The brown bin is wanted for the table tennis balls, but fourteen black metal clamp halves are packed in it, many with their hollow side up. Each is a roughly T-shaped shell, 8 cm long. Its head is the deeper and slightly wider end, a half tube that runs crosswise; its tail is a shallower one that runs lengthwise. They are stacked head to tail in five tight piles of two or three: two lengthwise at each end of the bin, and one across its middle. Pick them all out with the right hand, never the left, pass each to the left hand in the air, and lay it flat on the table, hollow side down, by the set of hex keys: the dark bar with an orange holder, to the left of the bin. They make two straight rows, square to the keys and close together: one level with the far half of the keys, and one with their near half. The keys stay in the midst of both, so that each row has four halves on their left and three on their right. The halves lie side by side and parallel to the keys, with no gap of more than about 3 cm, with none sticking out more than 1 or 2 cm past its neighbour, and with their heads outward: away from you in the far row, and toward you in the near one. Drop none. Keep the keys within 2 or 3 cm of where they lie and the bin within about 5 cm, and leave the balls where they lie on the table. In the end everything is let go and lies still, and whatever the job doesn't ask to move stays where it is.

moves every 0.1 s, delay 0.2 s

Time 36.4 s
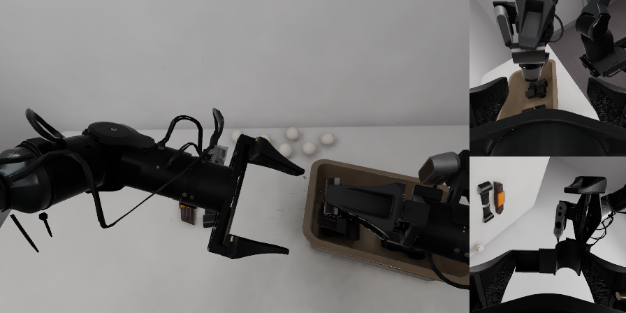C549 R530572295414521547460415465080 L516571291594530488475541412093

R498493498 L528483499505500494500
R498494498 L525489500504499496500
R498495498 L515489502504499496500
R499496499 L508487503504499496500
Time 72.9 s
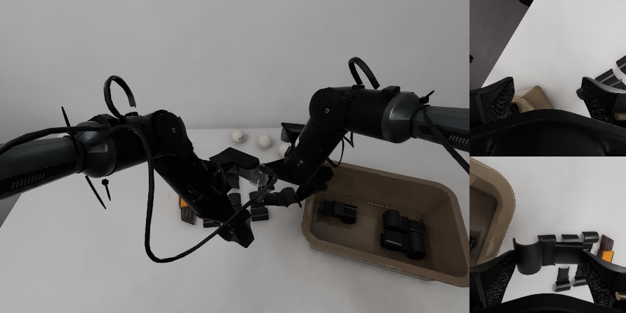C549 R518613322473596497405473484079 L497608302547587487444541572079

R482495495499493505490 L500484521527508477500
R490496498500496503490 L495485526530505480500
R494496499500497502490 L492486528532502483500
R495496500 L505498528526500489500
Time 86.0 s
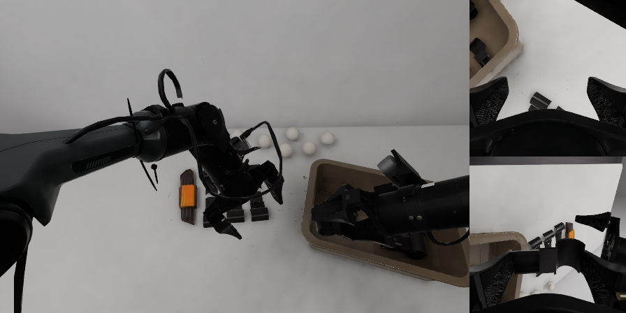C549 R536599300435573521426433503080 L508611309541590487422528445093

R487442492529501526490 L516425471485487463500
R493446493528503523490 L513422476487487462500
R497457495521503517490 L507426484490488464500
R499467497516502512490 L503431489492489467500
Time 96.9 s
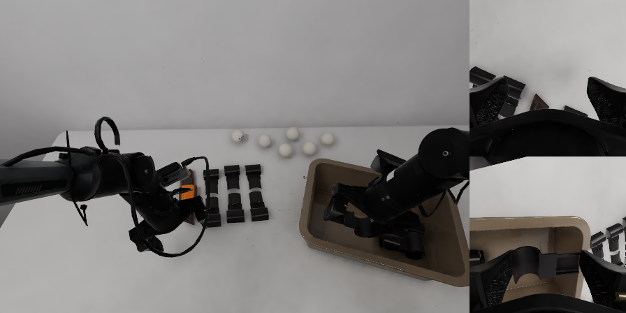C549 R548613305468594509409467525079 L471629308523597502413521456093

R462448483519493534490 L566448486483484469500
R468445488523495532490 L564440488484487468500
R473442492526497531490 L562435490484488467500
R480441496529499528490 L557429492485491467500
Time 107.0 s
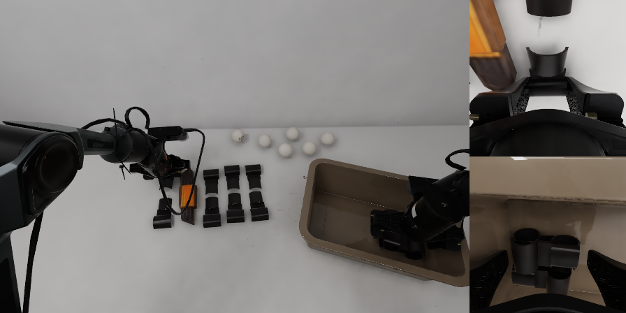C549 R587636309515598514405511528098 L450642360497590543400500492042

L500505497
L501505497
L501505497
L501504497
R500500500500499500472 L500504497498500500514
R500500500500499500472 L501504497498500500508
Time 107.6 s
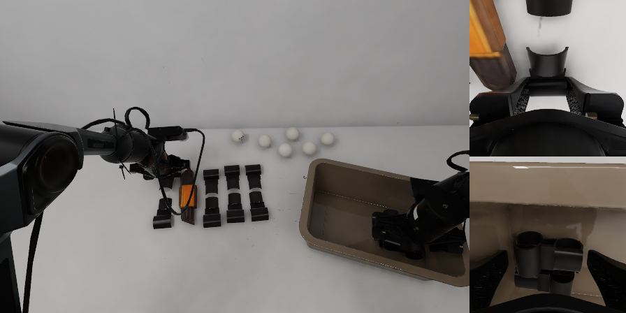C549 R587637308515598513405511528098 L450642360497590543400500492042

R499500500500500500485 L501503498
R499500500500500500492
R500500500500500500492
R499500500500499500492
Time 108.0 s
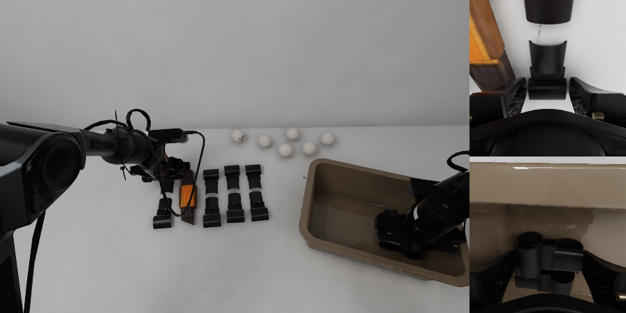C549 R587637308515598513405511528079 L450644359497591541400500492050

hold
R499495500 L500496499
R499489499 L500494498
R496473497 L501482492
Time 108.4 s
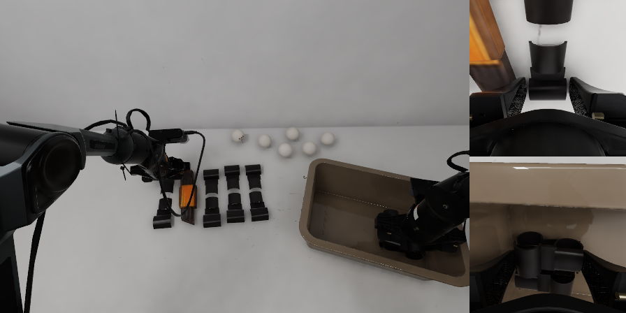C549 R587637308515598513405511528079 L450644359497591541400500492050

R494459495 L501469487
R479449502500498503490 L508465474497508500500
R465445509499495506490 L514468462493516499500
R445458520497489510490 L523478455491524497530
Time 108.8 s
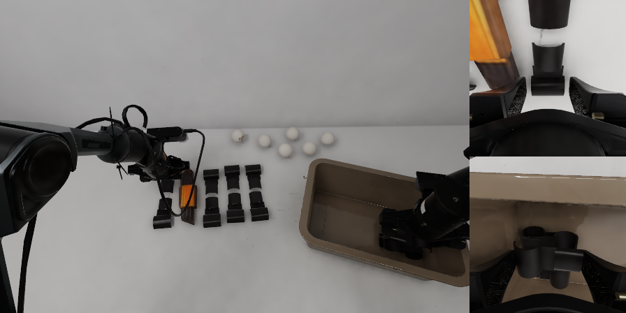C549 R586628307515598514404511528079 L451639356497592540400500493050

R432472526496486512490 L528485454490529495529
R424485526495483514490 L533486456493531492516
R420491524495483514490 L536484457495532490500
R418492518494482515490 L540479460499533487500
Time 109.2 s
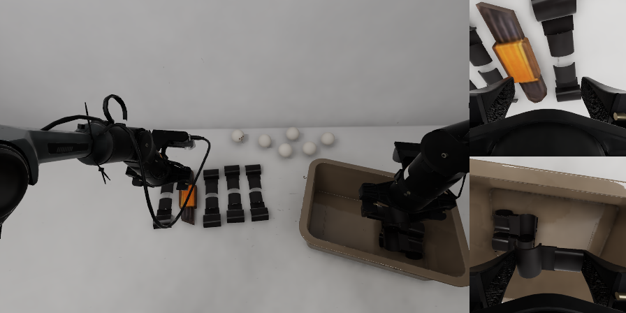C549 R569616314504599512401502516079 L458632341510595529402504518078

R416492513494482515490 L542476462502533485500
R415491505494481515490 L544472465506533482500
R414491500494481515490 L545469467509533481500
R420491495495482514490 L544463471515531480500
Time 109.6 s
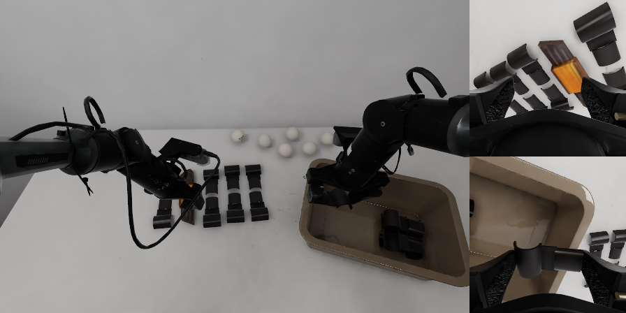C549 R546615321489599507401489498079 L469627329530593520414517548079

R426491492495483513490 L544460473518530478500
R445492491496487510490 L541456478522527478500
R461493492497491508490 L539453481525525478500
R478494494498495505490 L542472491521518483500
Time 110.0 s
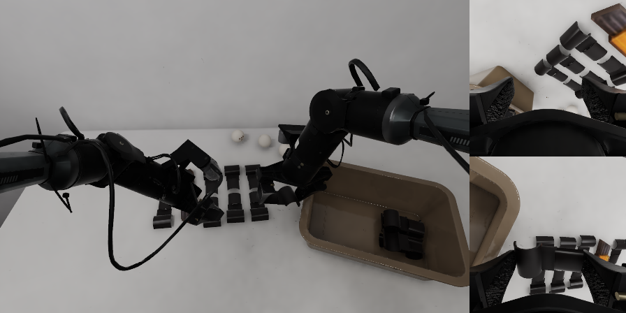C549 R517613321472596497407472478079 L485614319559579516445525580079

R488495497499497503490 L546492499516512487500
R494495499 L537506503508505493500
R495495499 L524514505503501498500
R495494498 L510511505
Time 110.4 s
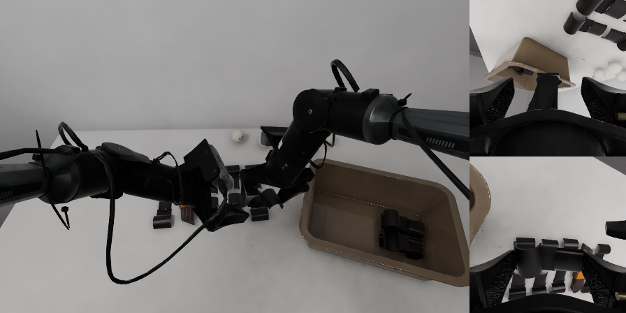C549 R511613320468595494409468473079 L500606315576562517467514594079

R495494499 L503505505
R496496499 L500501505
R498497499 L500500504
L500500504
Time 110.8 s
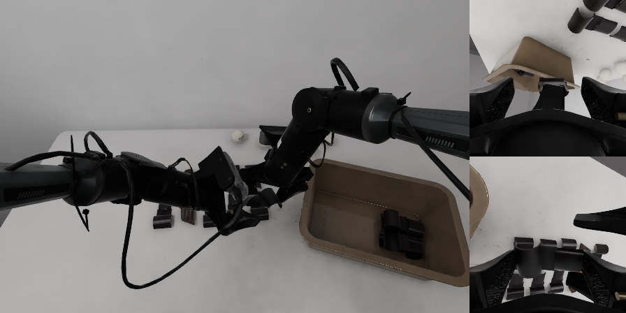C549 R510612320468594493410467473079 L504609316577562517468514594079

L500500504
L500500503
hold
hold
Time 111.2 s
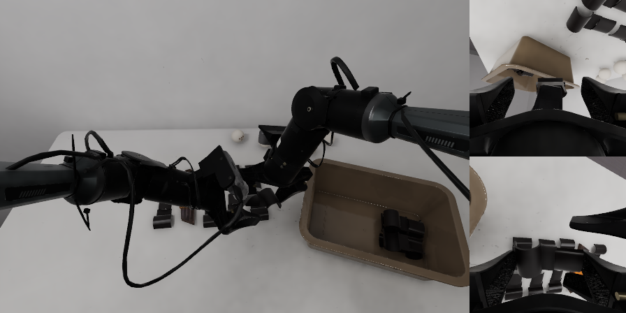C549 R510612319467594493410467472079 L504609316577561518468513594079

hold
hold
L500500500500500500460
L500500500500500500460
L500500500500500500460
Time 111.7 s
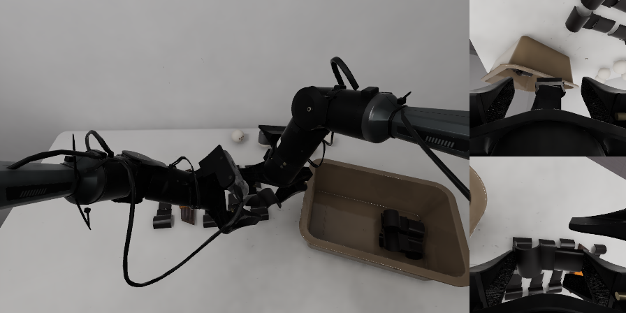C549 R510612319467594493410467472079 L504609317577562518467513594072

L500500500500500500480
L500499499500500499489
L500499499499499499489
L500500499499500499489
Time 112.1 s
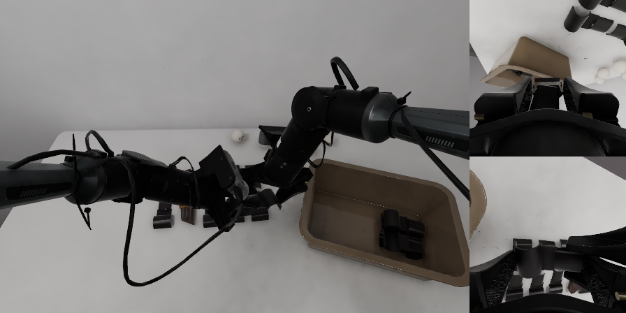C549 R510612319468594492409467474079 L504610317576562519468512594036

R500500500501499500514
R500500500501499500514
R500500500500499500509 L501499498
hold
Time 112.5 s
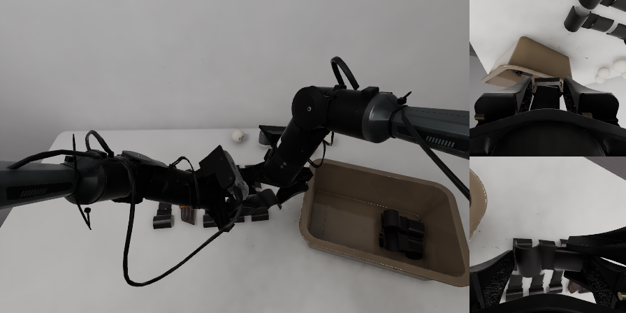C549 R510612319467594493410467473087 L504610317577561518468512594036

hold
hold
R502498501 L496505498
R504495502 L493510496
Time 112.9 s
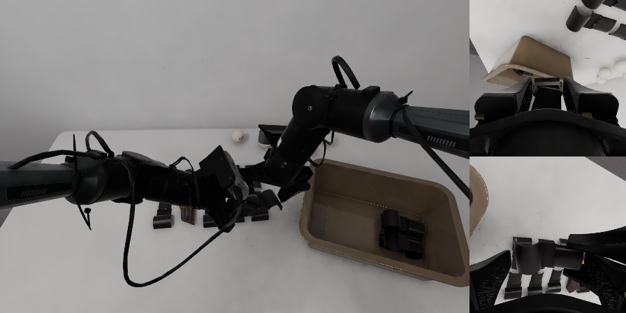C549 R510612319467594493410467471091 L504610316577561518468513594036

R511490506500503499500 L485516498495498502490
R519486509500503499500 L479519501491496504490
R534491512501507496500 L474517507484492508490
R547498514502511494500 L471515511480490511490
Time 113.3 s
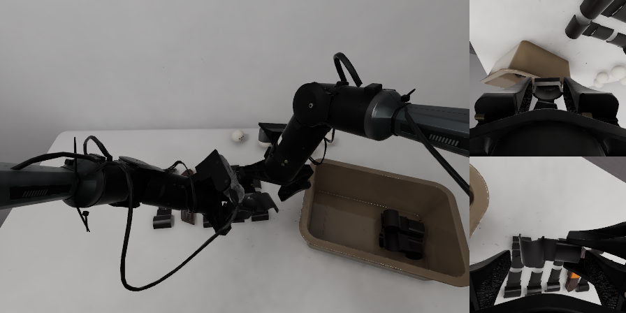C549 R510610320467594493410466471091 L502612316576562518465516593036

R557506512503513492500 L466513518480486513490
R562511509503514490500 L462513522481483515490
R563512507504515490508 L456512525482480516490
R562511506504515490508 L451511527484478518490
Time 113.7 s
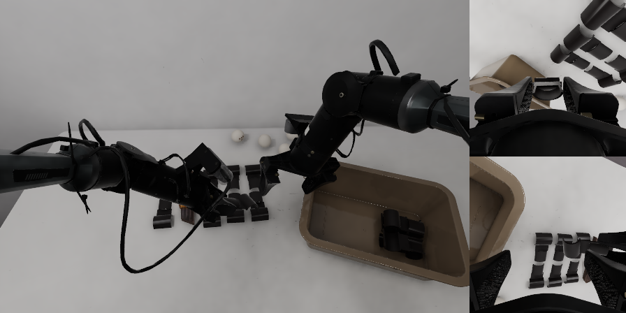C549 R524608322472596497406472479091 L492617321567573514450530582036

R562510503504515491500 L445509530487475519490
R562510500504515491500 L441508532489473520490
R562511495504514491500 L437504534492470520490
R561511492504514490500 L435501536494469520490
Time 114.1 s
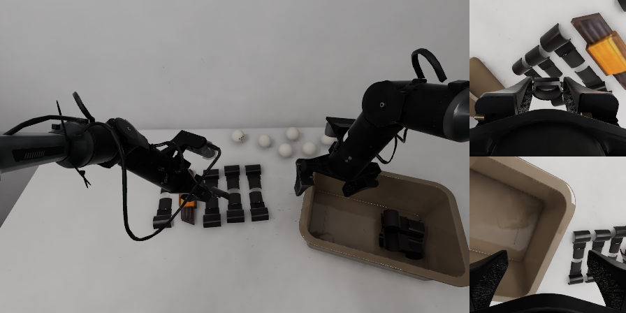C549 R543611323481598504402482493098 L477620330548587514426532559036

R560511488504514490500 L432501537498468519490
R560511485504514490500 L431502538501467518490
R558511482504513491500 L436504535504470516490
R557511479503513491500 L441504534506472515490
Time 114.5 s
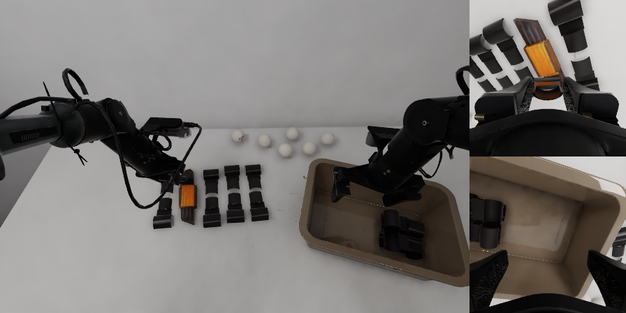C549 R560614320491599509401490505098 L460621339526595518407520530036

R553511476503512491500 L455501529507480511490
R550511474502512491500 L467499524507486508490
R541510475502510492500 L481497517506494505490
R534509478502509493500 L490496513505498504490
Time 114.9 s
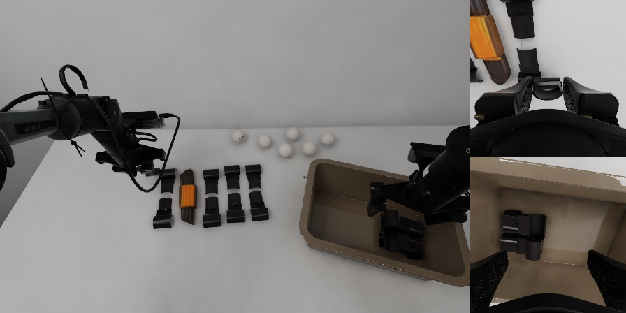C549 R577616313501599512402499518098 L441624348504597523400504498036

R524507484502507495500 L495495510505500503490
R518505489501505497500 L496495510505501502490
R511503494501503498500 L497495509504502502490
R507502497 L497495509504502502490
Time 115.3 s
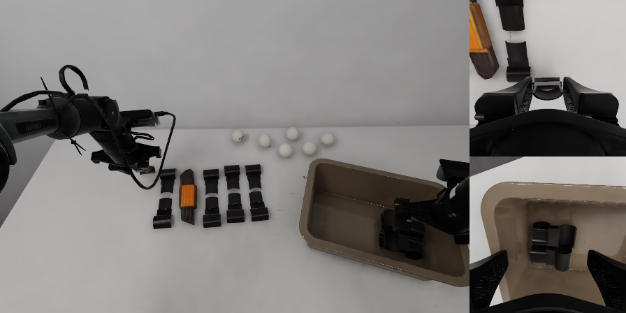C549 R589619304510599513404506528098 L438625350499597524400501491036

R505502499 L497496507503502502490
R505502499 L498497505503501501490
R505502499 L499498503
R504502499
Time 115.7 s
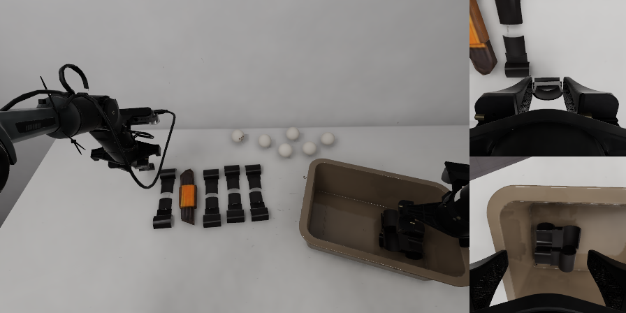C549 R590619304511598514405507529098 L437624351498596527400500492036

R502502499
hold
hold
hold
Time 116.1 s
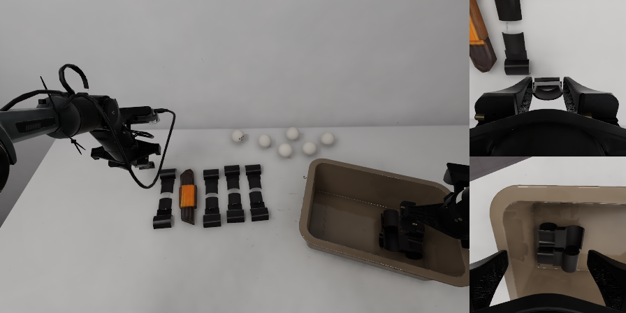C549 R591620303512598514405507530098 L437624352498596528400500492036

hold
R495503505499499499494 L500506500500500500506
R490506509499498499494 L500513500
R488524515 L500523498
R489539519501497499500 L500532495
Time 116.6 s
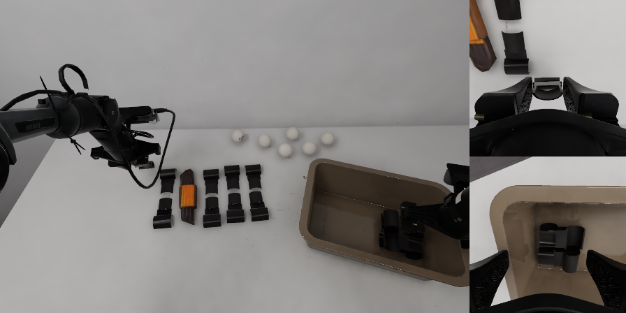C549 R591620303512598513405508530095 L437624352498596529400501492036

R494543517 L501531488
R499540511 L502526484
R500529507 L503523482
R500521504 L503528479497501500500
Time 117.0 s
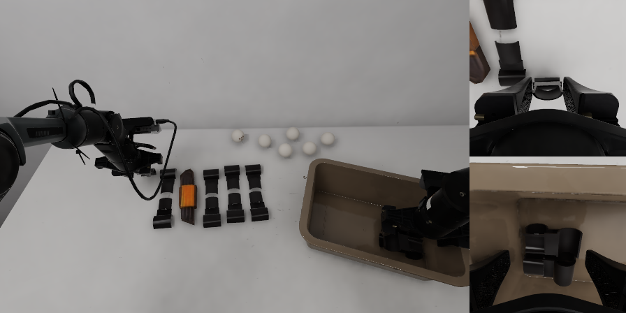C549 R588632308513598514404509528094 L437631351498595530400501492036

R500512501 L503534478495501500500
R500507500 L502540476493500500500
R500504499 L502543477492500500500
R500503498 L501543479493500500500
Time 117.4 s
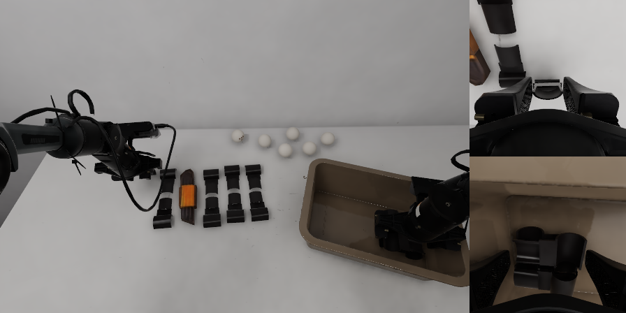C549 R588638310513598515404509527094 L437632349498594535400501492036

R500502498 L501533483494500500500
R500502498 L502520489495500500500
R500502498 L502513491496499500500
R500502499 L502510492496499500500
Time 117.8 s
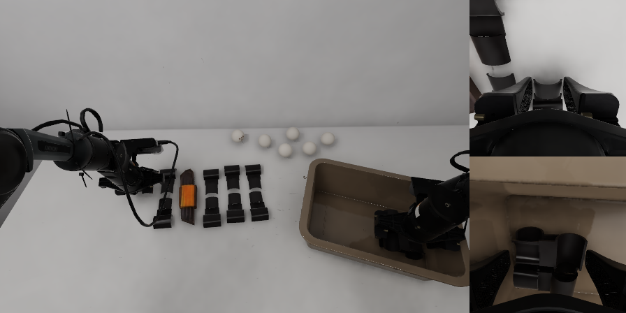C549 R588638310513598515404509527094 L437641346498595532400500493036

L502510492496499500500
L502510492496499500500
L502508492497500500500
L502506493
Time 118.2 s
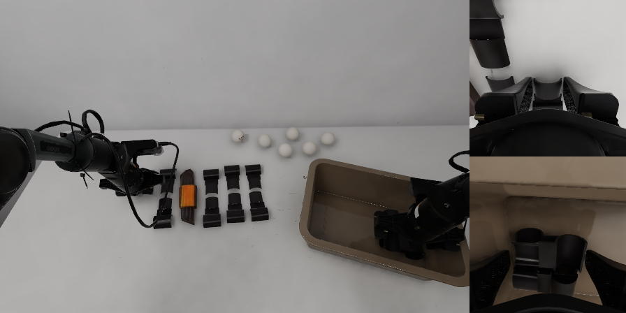C549 R588639310513598515404509527093 L437642345498595531400500492036

L501504494
L501502497
L501502497
L501502497
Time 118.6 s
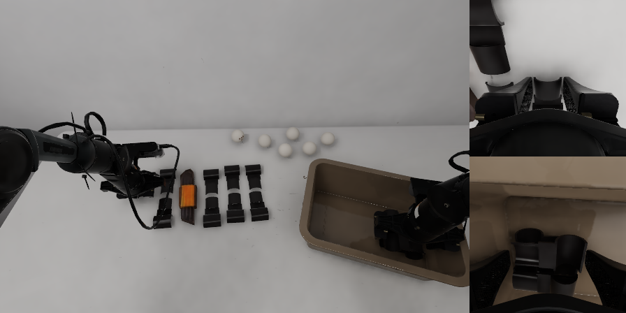C549 R588639310513598515404509527093 L437643344498595530400500492036

L501502497
L501502497
L501502497
R500499500499500500477 L501502497499500500514
R500499500499500500477 L501502497499500500509
R500499500500500500490
R499499501500500500492 L497500499
R499499501500500500492 L497500499
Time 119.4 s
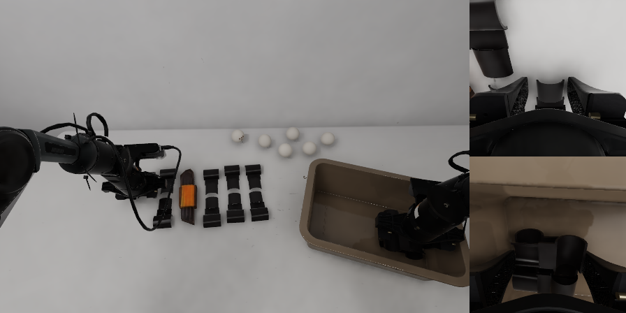C549 R588639310513598514404509527079 L438644344498596529400500493046

R499499501500500500492 L498501499
L498501499
R499495501 L498498499
R499491501 L498495498
R497477498 L498484495
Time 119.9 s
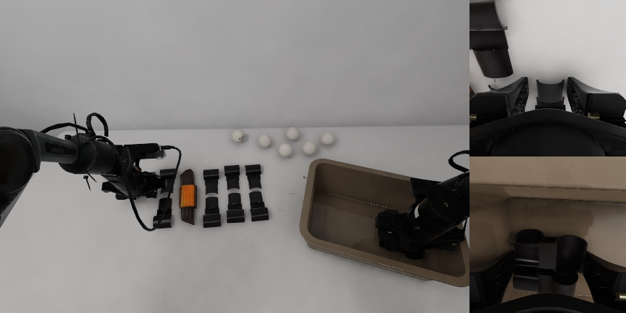C549 R588639310513598514404509527079 L438644344498596529400500493045

R495464497 L499472493
R485451490501499504490 L515460485498492493500
R476445483500498508490 L531451482498485486500
R457453476499496518490 L550453479496479478540
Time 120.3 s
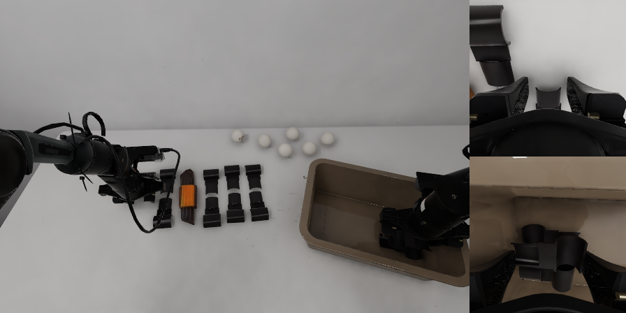C549 R588631309513598514405509528079 L438641339498597524400500492045

R442464471499494527490 L560458476494476473540
R431469472502491533490 L567460475491477470534
R428468476505489535490 L569458475490478469515
R430465479508488535490 L569453476490480468505
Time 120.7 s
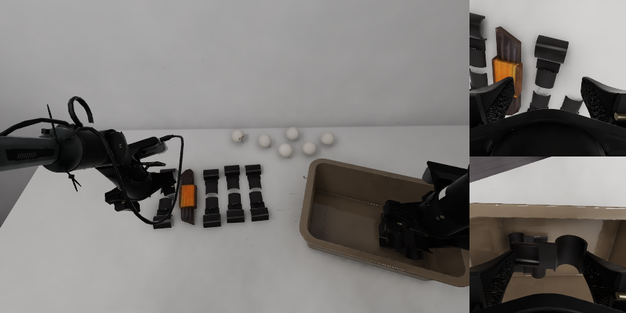C549 R574616301492599513404489526079 L453630329515598516406519470083

R433461482511487534490 L568450476489482469500
R439458486515488533490 L566445476489484469500
R443457489517489532490 L564442475488487469500
R450455492520491531490 L561438474488489469500
